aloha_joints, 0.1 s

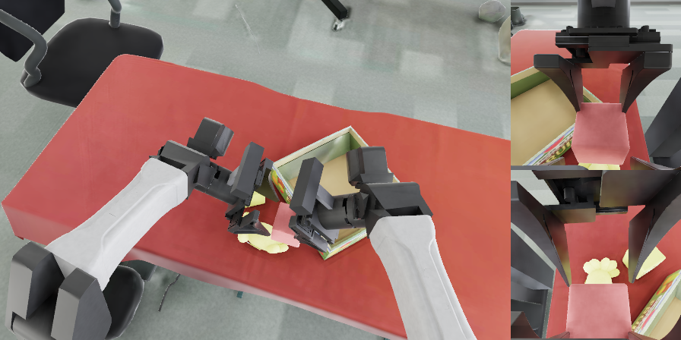R joints 19 119 111 -63 -42 -62, 401 -24 148, 1 71 -70, 100 -3 -1, 49. L joints -10 115 96 -49 62 65, 407 46 153, 2 -90 -44, -100 -3 0, 74. Camera 151 2 770, 49 14 -86, 28 -96 0
[-0.174, 2.005, 1.680, -0.859, 1.079, 1.135, 1.00, 0.330, 2.078, 1.933, -1.098, -0.729, -1.083, 0.67]

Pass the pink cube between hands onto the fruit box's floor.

[-0.124, 1.993, 1.709, -0.911, 1.060, 1.154, 1.00, 0.283, 2.058, 1.919, -0.957, -0.679, -0.907, 0.11]
